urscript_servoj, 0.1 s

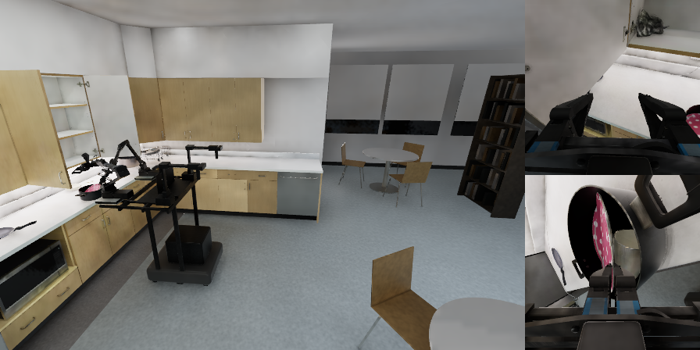R joints 12 26 31 105 27 -48, 430 -111 124, 45 54 -72, -46 -55 -70, 2. L joints -24 -65 60 64 45 -69, 245 340 430, 90 32 -28, 33 -94 0, 75. Camera -1610 2239 1136, 10 -94 -33, -99 -11 0
servoj([0.2036, 0.4598, 0.5482, 1.8331, 0.4677, -0.8363]) # right
rq_move(249) # right
servoj([-0.4141, -1.1297, 1.0541, 1.1226, 0.7852, -1.2016]) # left
rq_move(2) # left

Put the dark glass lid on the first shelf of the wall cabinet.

servoj([0.2028, 0.4524, 0.5529, 1.8288, 0.4714, -0.8353]) # right
rq_move(255) # right
servoj([-0.4059, -1.1260, 1.0492, 1.1189, 0.7813, -1.1935]) # left
rq_move(0) # left
